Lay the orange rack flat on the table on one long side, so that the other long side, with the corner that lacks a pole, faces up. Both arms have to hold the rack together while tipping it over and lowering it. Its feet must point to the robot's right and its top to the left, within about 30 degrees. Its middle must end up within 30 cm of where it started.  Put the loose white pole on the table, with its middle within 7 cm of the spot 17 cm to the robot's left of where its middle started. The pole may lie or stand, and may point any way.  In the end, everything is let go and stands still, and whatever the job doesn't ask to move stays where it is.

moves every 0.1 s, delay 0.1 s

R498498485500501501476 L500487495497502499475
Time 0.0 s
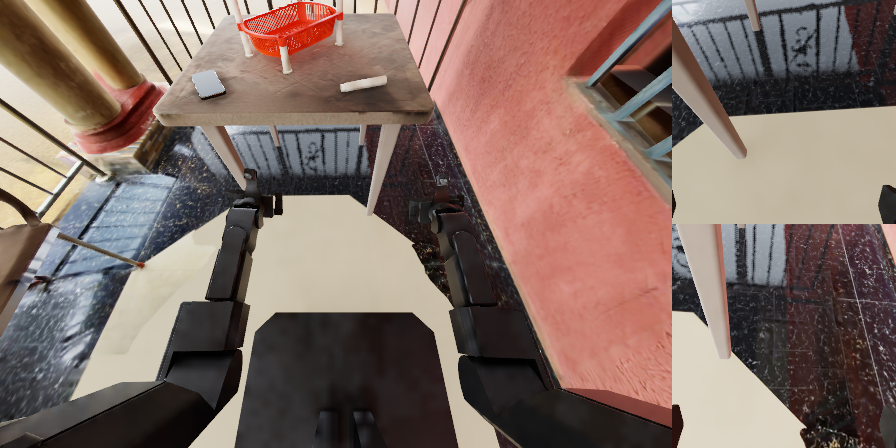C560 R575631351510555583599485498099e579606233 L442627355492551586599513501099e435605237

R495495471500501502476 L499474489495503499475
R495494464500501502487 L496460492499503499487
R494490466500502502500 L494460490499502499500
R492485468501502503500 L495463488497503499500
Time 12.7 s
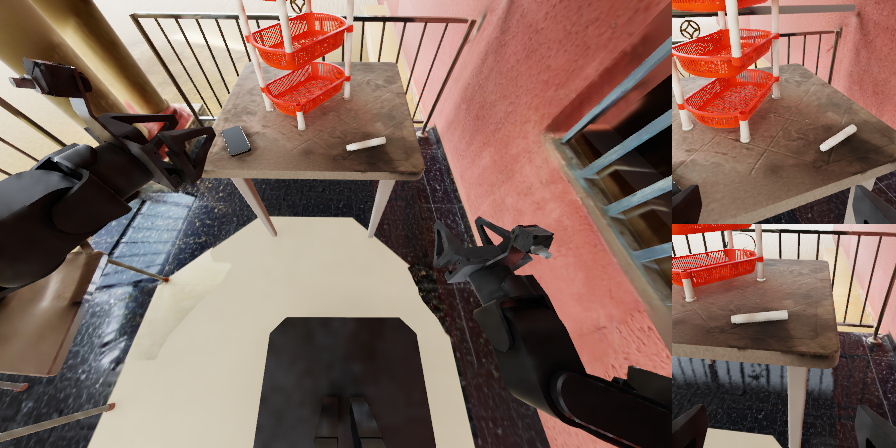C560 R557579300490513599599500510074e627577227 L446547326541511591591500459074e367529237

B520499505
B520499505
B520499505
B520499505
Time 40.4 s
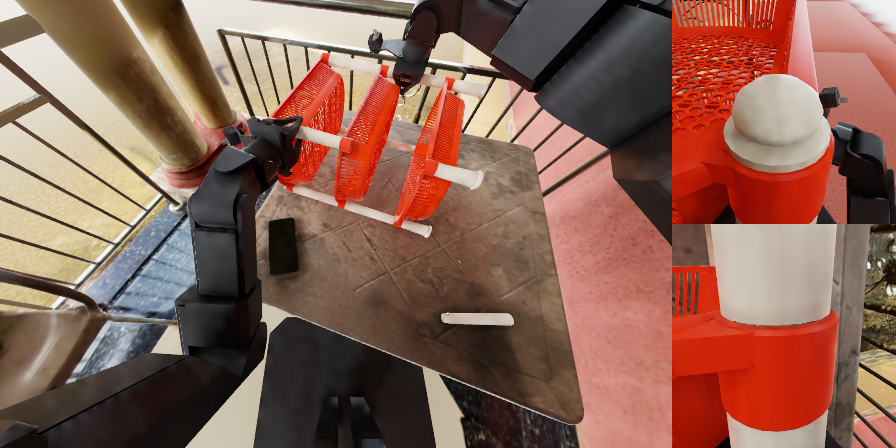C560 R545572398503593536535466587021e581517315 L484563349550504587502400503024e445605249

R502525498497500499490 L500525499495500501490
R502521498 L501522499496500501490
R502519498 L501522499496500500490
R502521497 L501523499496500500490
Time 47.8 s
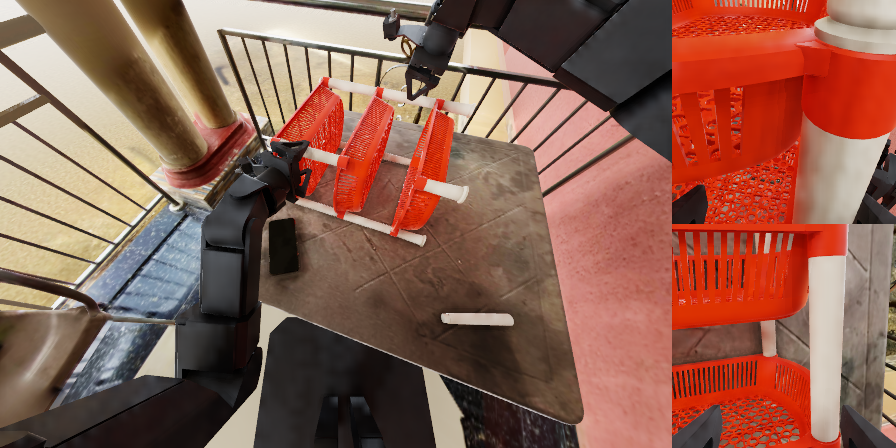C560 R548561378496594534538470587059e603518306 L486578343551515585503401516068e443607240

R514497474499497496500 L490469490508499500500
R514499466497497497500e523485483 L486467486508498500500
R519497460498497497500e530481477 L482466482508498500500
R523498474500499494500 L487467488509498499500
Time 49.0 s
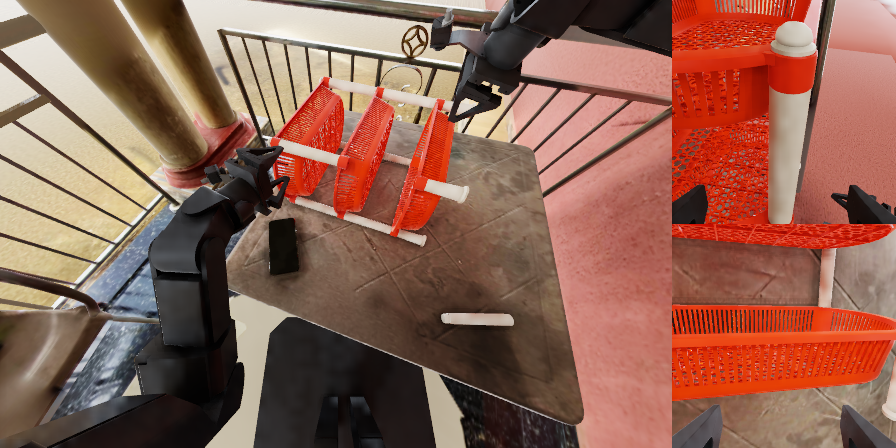C560 R559555347491595531532474591059e626505286 L474572332552515584501401516068e437606231

R515506471497498498500 L482473498508498501500
R515508464496497498500 L480472500508499501500
R521508457496497498500e521493468 L473471503508498502500
R518507470497499498500e514490476 L481472503508498501500
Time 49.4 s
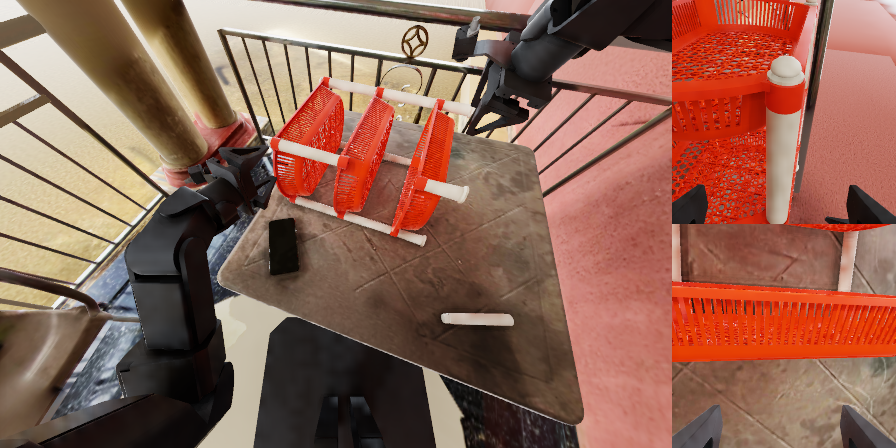C560 R563555336489595529530476592060e632503277 L467571331552515584501401516068e433605230

R516507471497498498500 L486473505508498501500
R515510464496497499500 L487473506508499500500
R521511457496497499500 L483473508508498501500
R516510469497498498500 L486474508508498502500
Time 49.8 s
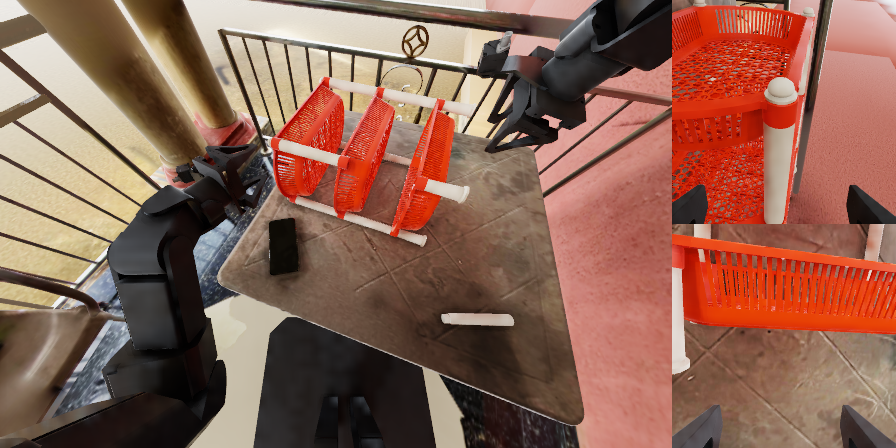C560 R568555326487595527527477594060e637501268 L462571331551515584501401516068e430605230

R513511470496498498500 L493474505508499501500
R513513464495496499500 L496474504508499501500
R519515456495497500500 L496475504508498501500
R516512469496499499500 L496475504508499501500
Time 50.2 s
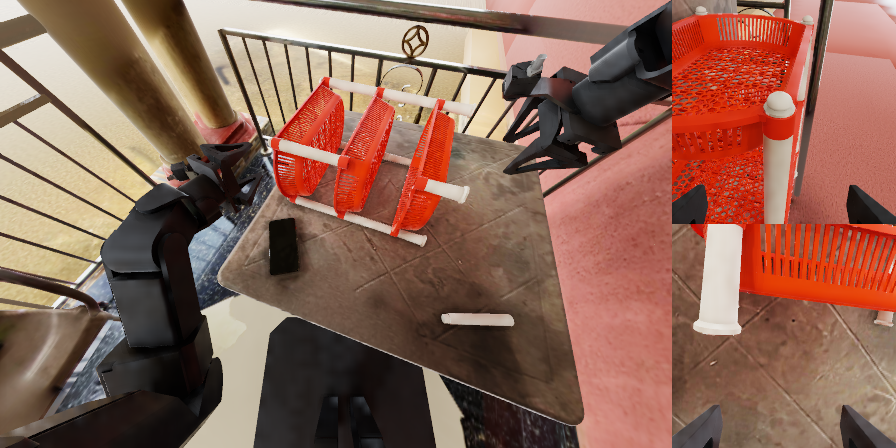C560 R571557316484596525523479595060e641503259 L461570332551515585502401516068e429604230

R513514469496498498500 L497475504508499501500
R512518464495496499500 L496475504508498501500
R517521455494497500500 L496475504508499501500
R516517469495499498500 L497475504508499501500
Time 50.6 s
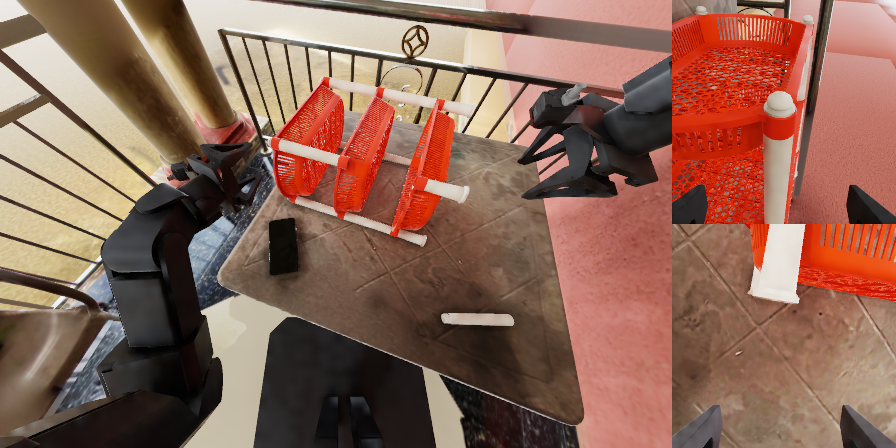C560 R574559307480595522520482596060e645504249 L461570332551515585502401516068e429604230

R513517471496498498500 L496475504508498501500
R512521466495496499500 L496475504508499501500
R517525457494497499500 L497475503508499501500
R514518470495499498500 L496475504508498501500
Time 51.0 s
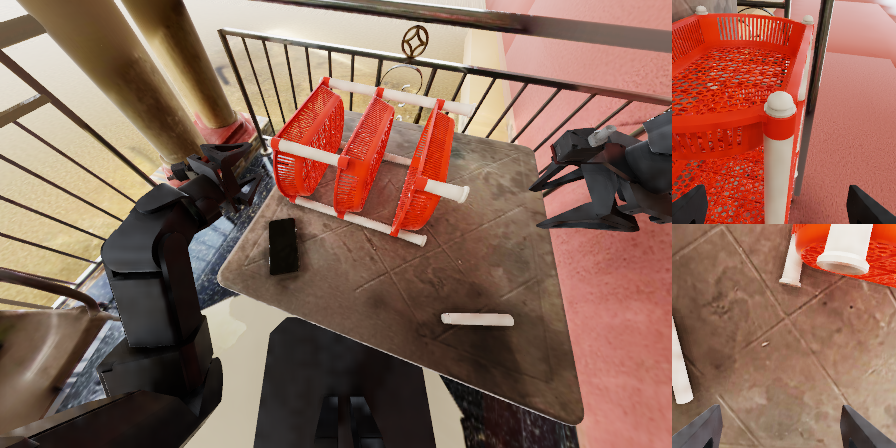C560 R578564295477596518516485598060e647506238 L461571332551515585502401516068e429604230

R511519470495498499500 L496475504508499501500
R510523466495495500500 L497475503508499501500
R515528458493497500500 L496475504508498501500
R512520471495499499500 L496475504508499501500
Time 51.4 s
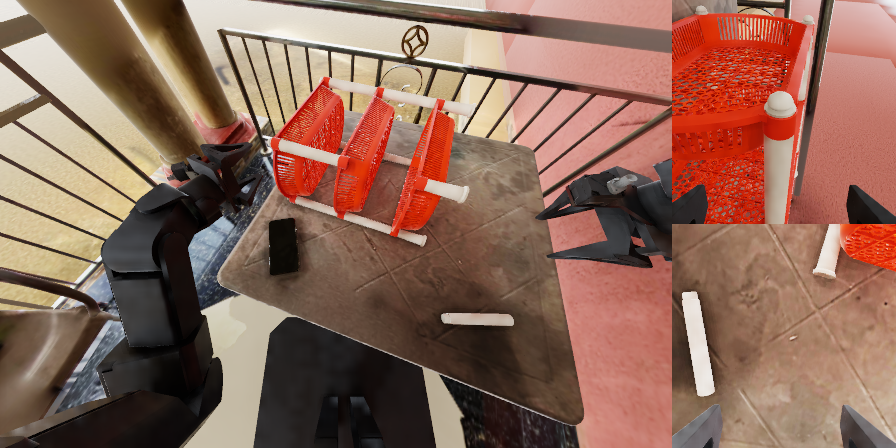C560 R582570285474595515512488599060e648507228 L461571332551515585502401516068e429604230

R509522472495498498500 L497474503508499501500
R509527469495496499500 L496475504508498501500
R510532460492497500500 L496474504508499501500
R510522471494499499500 L497474503508499501500
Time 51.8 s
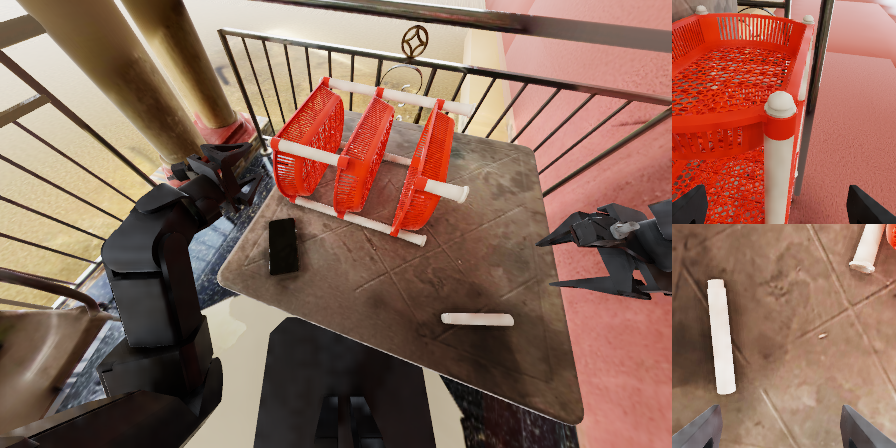C560 R584578277472595511508491599060e648507222 L461571332551515585502401517068e429604230

R506523474494498499500 L496474504508498501500
R505531474496497499500 L496474504508499501500
R506537466493497500500 L497474503508499501500
R505524472494499500500 L496474504509498501500
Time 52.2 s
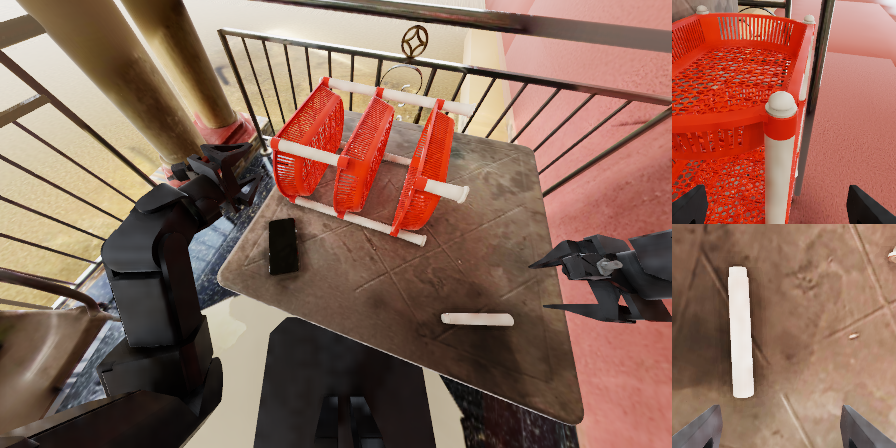C560 R586587271469595508504493600060e648507220 L461571332551515584502401517068e429604230

R504524479495500499500 L496473504509499501500
R503529483496500498500 L497475503508499501500
R501531478493499498500 L496476503507498501500
R501526482495497498500 L496475503508499501500
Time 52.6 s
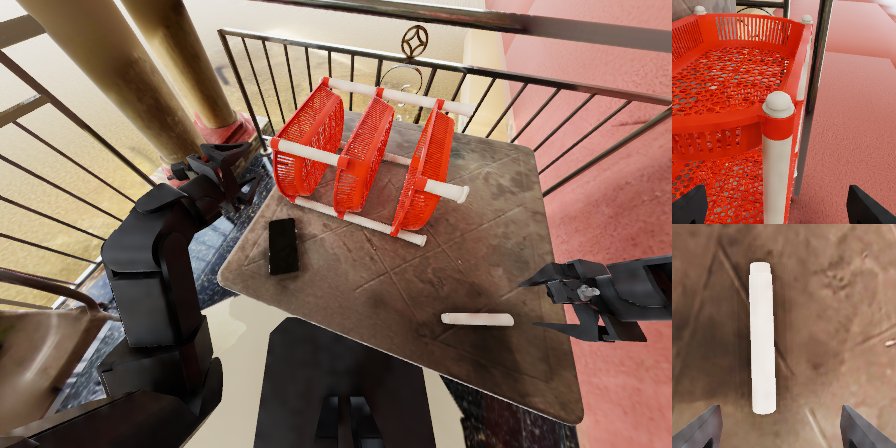C560 R585596266467594506504495600060e648507222 L461570332551515585502401516068e429604230

R504518486496499498500 L497474503508499501500
R506516488496500497500 L496474504508498501500
R505516491497500497500 L496474504508499501500
R504517490496500497500 L497473503509499501500
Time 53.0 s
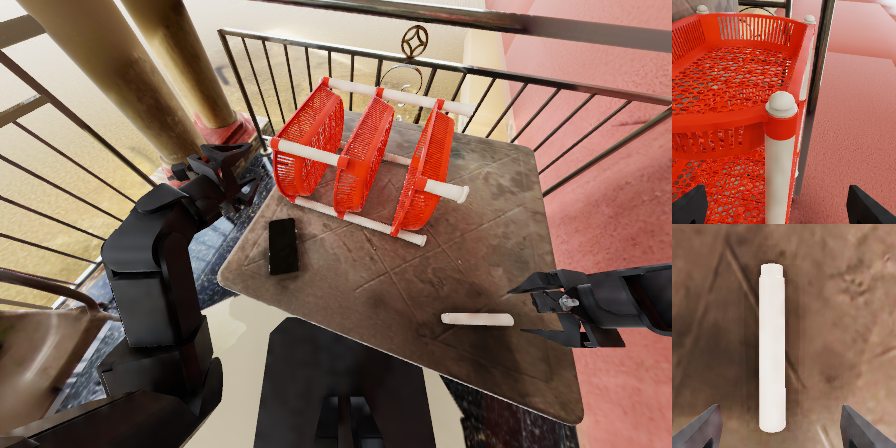C560 R584601264466594504502496600060e648508226 L461571332551515584502401517068e429604230

R504515489497500497500 L496473504509498501500
R505514489497499497500 L496474504508499501500
R505514489496499497500 L497475503508499501500
R505514491497500497500 L496474504508498501500
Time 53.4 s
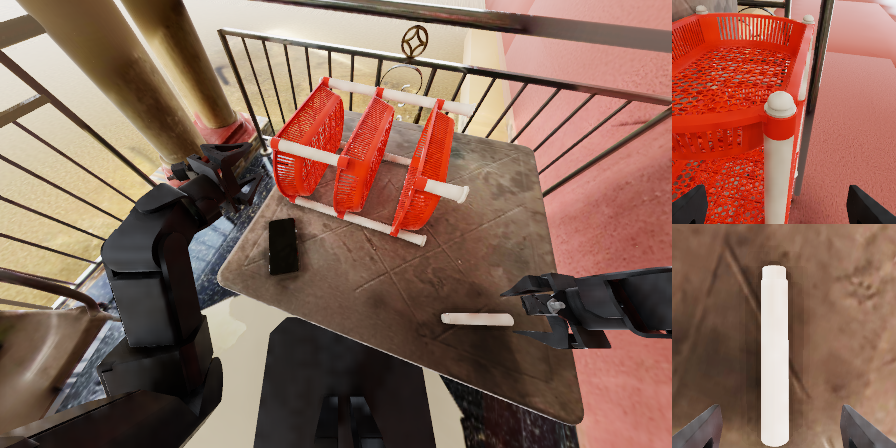C560 R583604264466594504502497600060e648509230 L461571332551515585502401517068e429604230

R506513491497500497500 L496474503508499501500
R506510489496499496500 L497474503508499501500
R507508490497499496500 L496474504509498501500
R506507491497500497500 L496473504509499501500
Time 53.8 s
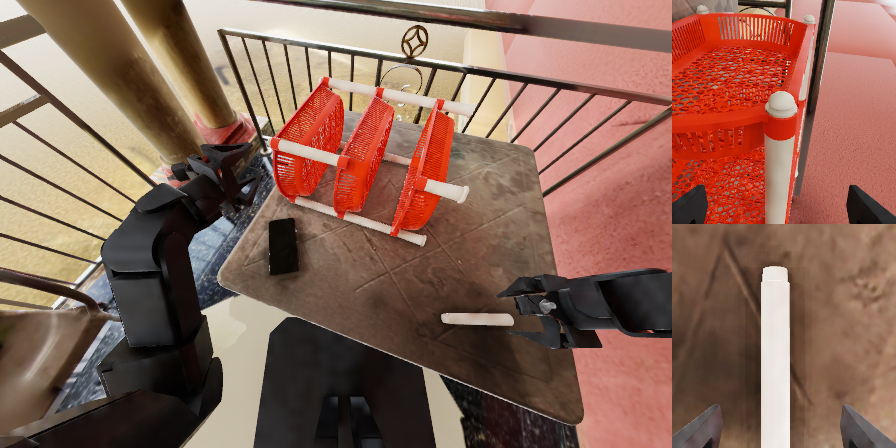C560 R582606264466594504502497600060e648510233 L461571332551515584502401517068e429604230

R507506490497500497500 L497475503508499501500
R507506490497500497500 L496475503508498501500
R507506491497500497500 L496475503508499501500
R507506490497500497500 L497475503508499501500
R507506491497500497500 L496476503507498501500
R507506491497500497500 L496475503508499501500
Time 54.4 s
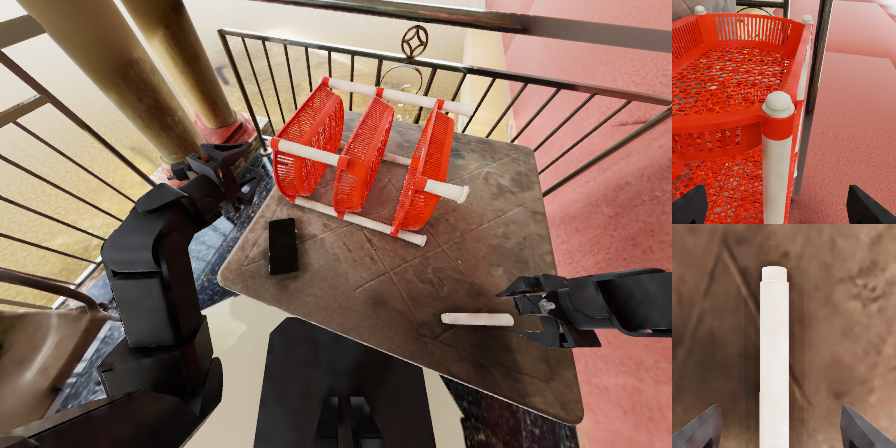C560 R582606264466594504502497600060e648510233 L461570332551515585502401516068e429604230

R507506491498500497500 L497474503508499501500
R507506491498500497500 L496475504508498501500
R507506490497500497500 L496474504508499501500
R507506490497500497500 L497474503508499501500
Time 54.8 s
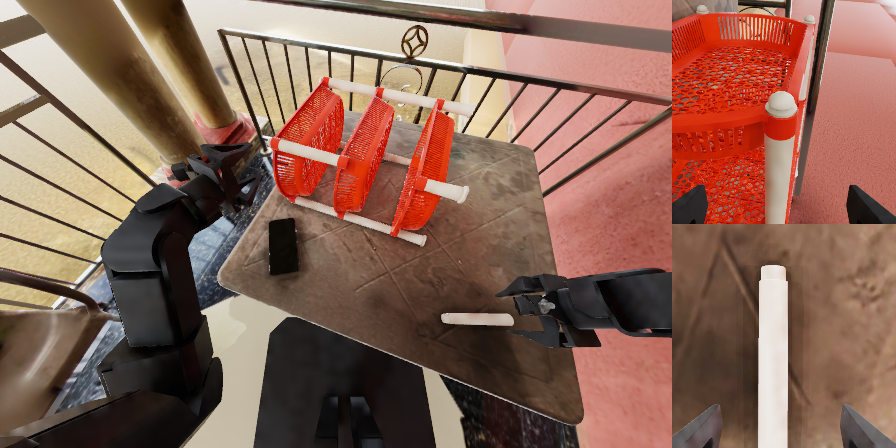C560 R582606264467594504502496600060e648510233 L461571332551515584502401517068e429604230

R507506490497501497500 L496474504509498501500
R500500500500500500500 L500500500500500500500
R500500500 L500500500
R503502499 L499493501
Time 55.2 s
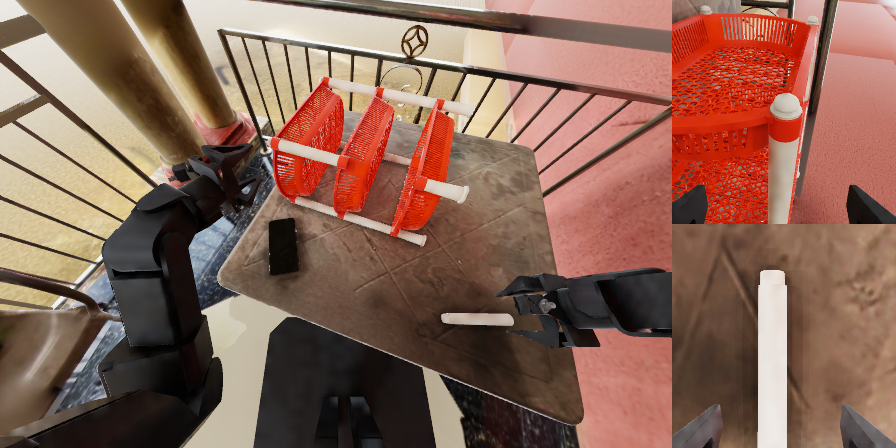C560 R582606264465594504502496600060e648510233 L460573332551517584501402520068e429604230

R504503497 L500483501506500501500
R504503497 L500481501507500501500
R505503497 L500482501507500501500
R505503496 L500483501506499501500
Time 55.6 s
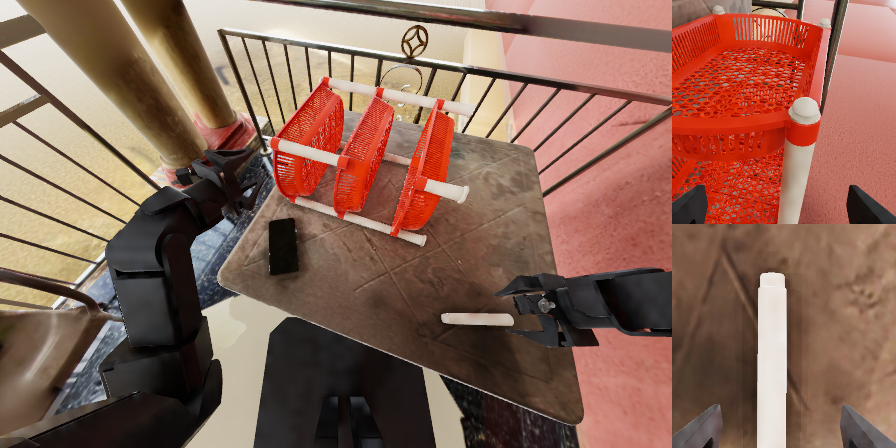C560 R581606264465594504501496600060e648510233 L460574332551518584501402521068e429604229

R505503497 L500484501505499501500
R505503497 L501483501506500501500
R505503497 L500482501506500501500
R505503497 L500483501506500501500
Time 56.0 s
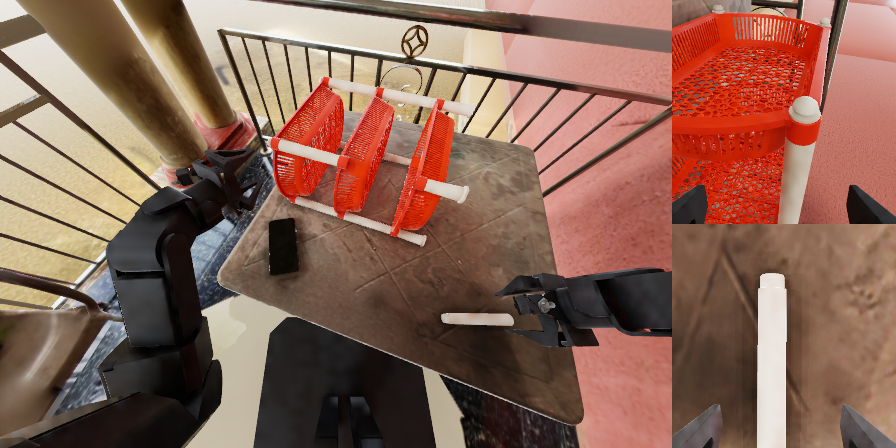C560 R581606264465593504501496600060e648510234 L460574332551518584501402521068e429604229

R504514495498500497500 L500482501506499501500
R503526494498501497500 L499483501506499501500
R502534489496499496500 L500482501506500501500
R503532485494499496500 L500483501506500501500
R502527488495500497500 L500482501506499501500
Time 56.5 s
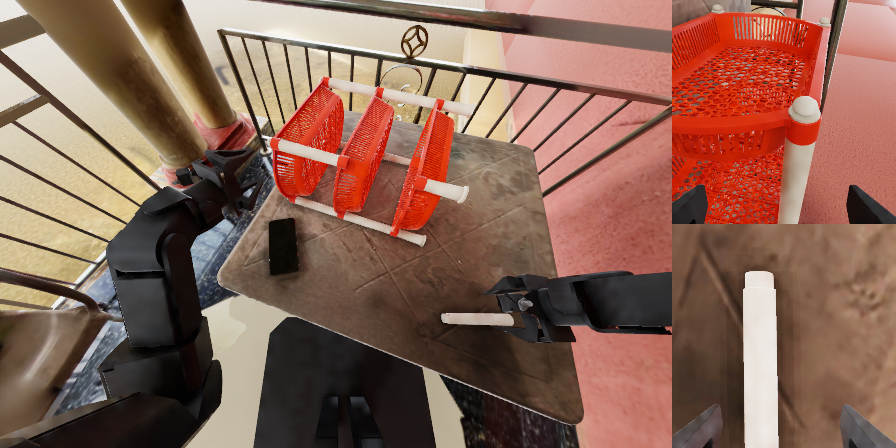C560 R580613266466594505503495600060e647513242 L460574332551518584501402521068e429604229

R504522490496500497500e499516507 L500483501506499501500
R504519489496499497500e500515502 L500482501506500501500
R504514497499501497500 L500483501506500501500
R503511500500500497500 L500482501506499501500
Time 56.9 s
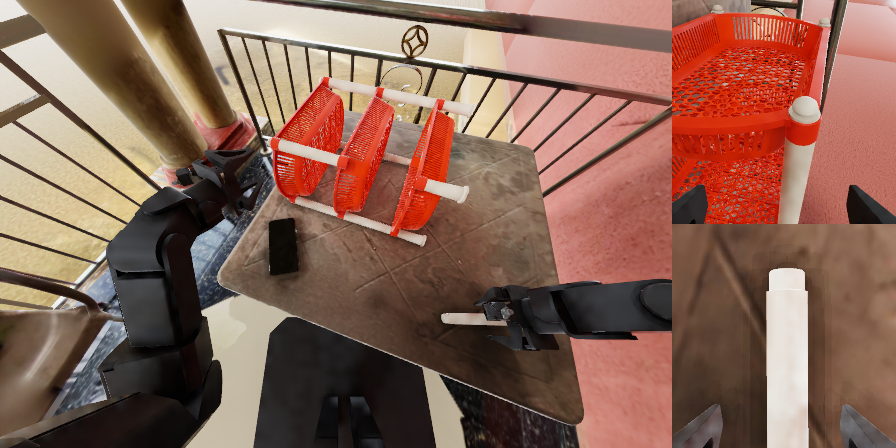C560 R579620263466594501503500600060e646519247 L460574332551518584501402521068e429604229

R502511496 L500483501505499501500
R503512494498499497500 L500482501506500501500
R504510494498499497500 L500481501507500501500
R504510494498499498500 L500481501506499501500
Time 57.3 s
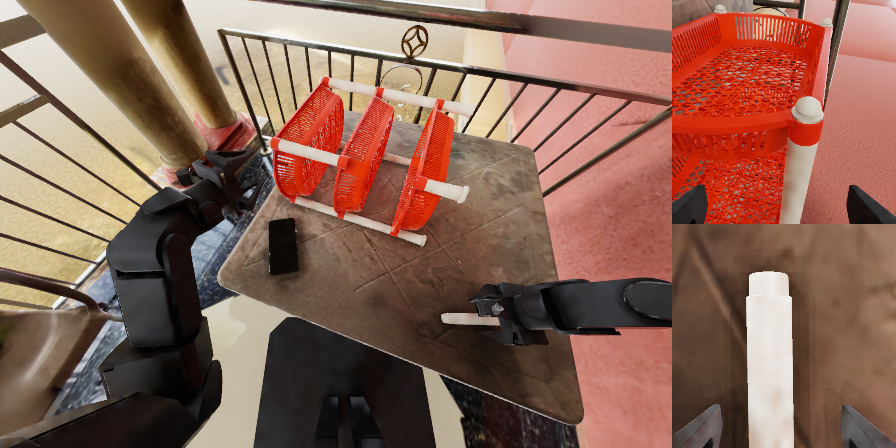C560 R578623264467594502503499600060e646521249 L460575332551519584501402521068e429604229

R505510494 L500482501506499501500
R505509494499500497460e500506497 L500481501507500501500
R505506493498500497460e501505495 L500481501506500501500
R505503495499500498460 L500482501506499501500
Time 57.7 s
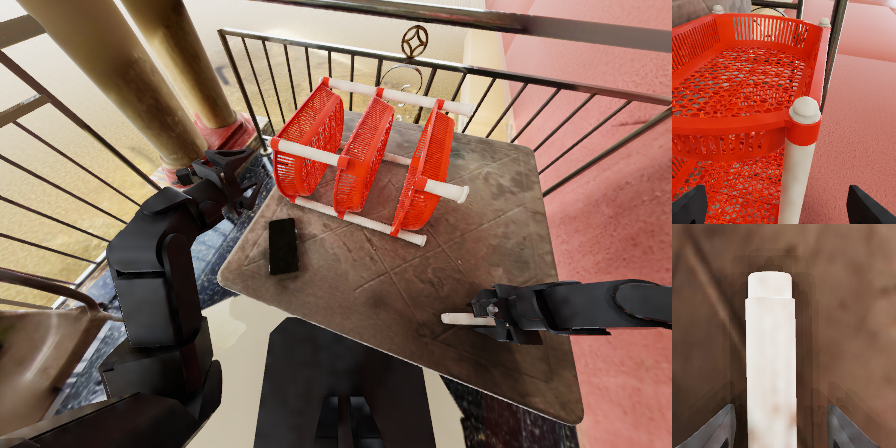C560 R578625264467594501503500600036e645523250 L460575332551519584501402521068e429604229

R506502498500500498475 L500481501506499501500
R507503495499500498481 L500481501506500501500
R507503495499500498481 L500480501507500501500
R507503496499500497481 L500480501507500501500
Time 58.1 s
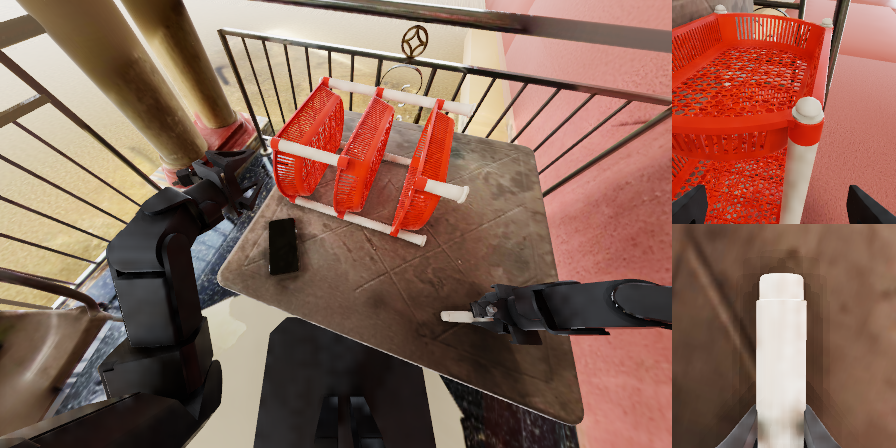C560 R577625264467594501503500600020e645524250 L460575332551519584501402522068e429604229

R507503495499500497490 L500481501506499501500
R506503496 L500482501506499501500
R507503495 L500481501507500501500
R507503495 L500481501507500501500
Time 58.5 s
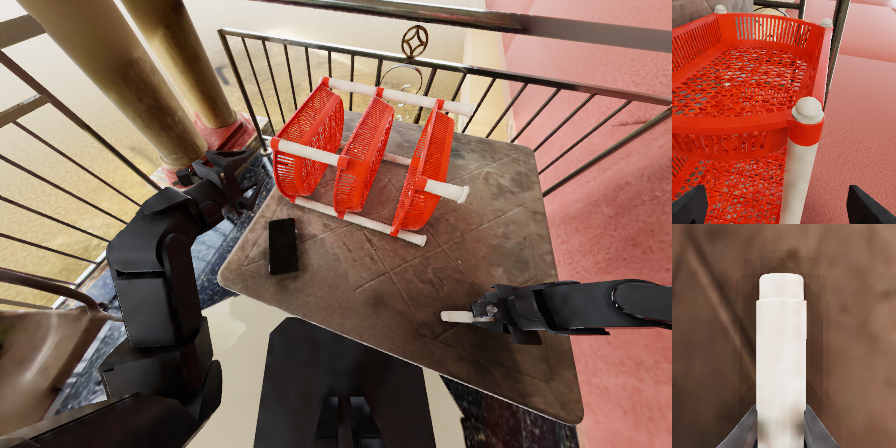C560 R577625264467594501503500600020e645524250 L460575332551519584501402522068e429604229

R507503495 L500482501506499501500
R507503495 L500483501506499501500
R507503495 L500482501506500501500
R505502497 L500483501505500501500
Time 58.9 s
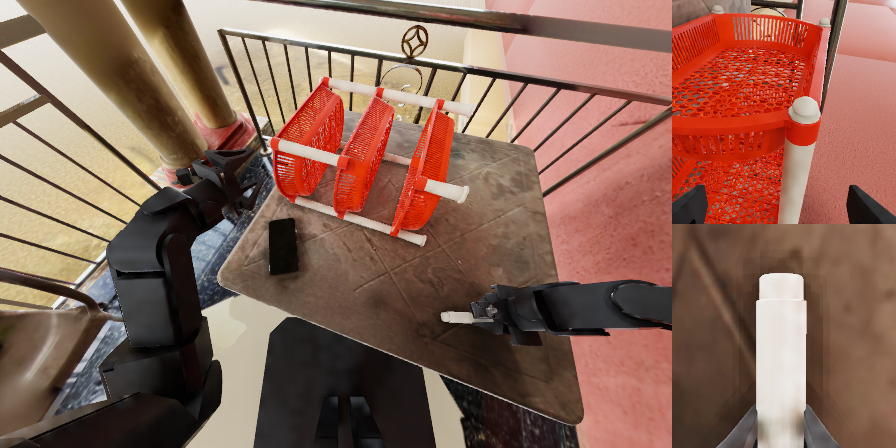C560 R577625263467594501503500600020e645524250 L460574332551518584501402521068e429604229

R504502498 L500482501506499501500
R504502498 L500481501506499501500
R504502498 L500481501506500501500
R504502498 L500480501507500501500
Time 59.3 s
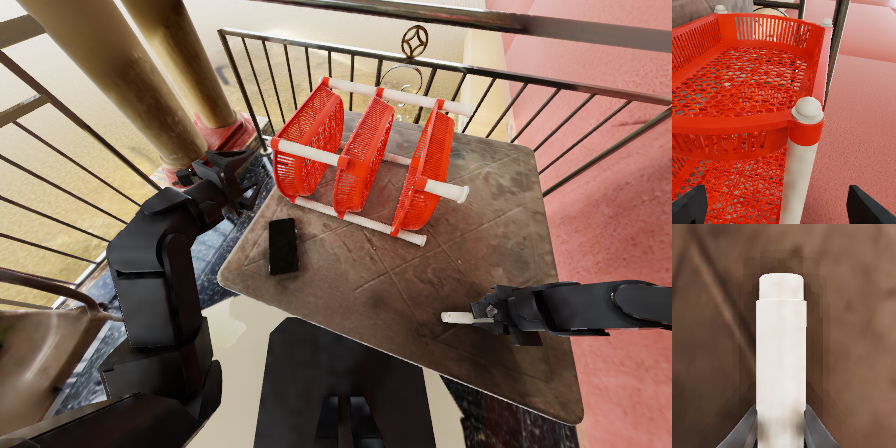C560 R578625263467594501503500600020e645524250 L460575332551519584501402522068e429604229

R504502498 L500480501507500501500
R504502498 L500481501507499501500
R504502498 L500481501506499501500
R504502498 L500482501506500501500
